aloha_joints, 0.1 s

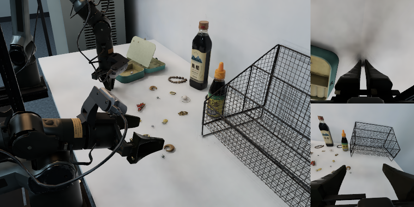R joints -3 -2 4 4 19 -13, 181 -296 150, 95 -1 -30, 3 -99 13, 100. L joints -26 102 -48 -5 38 34, 254 169 12, 1 0 -100, -84 -54 0, 8. Camera -8 -715 507, 38 76 -53, 89 -45 0
[-0.457, 1.788, -0.838, -0.093, 0.664, 0.600, 0.08, -0.058, -0.034, 0.064, 0.070, 0.325, -0.221, 1.00]

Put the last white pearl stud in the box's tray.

[-0.444, 1.741, -0.868, -0.083, 0.745, 0.614, 0.03, -0.058, -0.034, 0.064, 0.070, 0.325, -0.221, 1.00]
